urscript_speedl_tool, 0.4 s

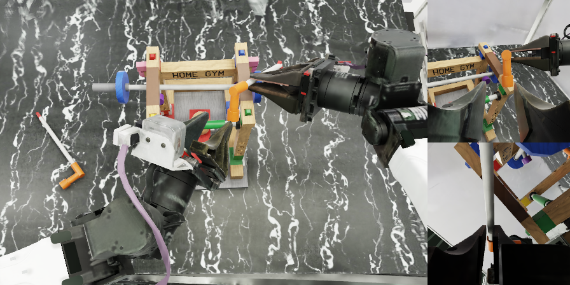R 80 510 286, -85 33 41, -4 73 -68, 9. L 9 485 204, 41 -7 91, 87 -29 -41, 32. Camera 803, 2 94 34, 100 -2 0

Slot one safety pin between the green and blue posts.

speedl(in_tool([0.000, 0.000, 0.000, 0.01, -0.01, 0.00]), a=5) # right
rq_move(255) # right
speedl(in_tool([-0.015, 0.011, 0.012, 0.01, 0.02, -0.02]), a=5) # left
rq_move(166) # left
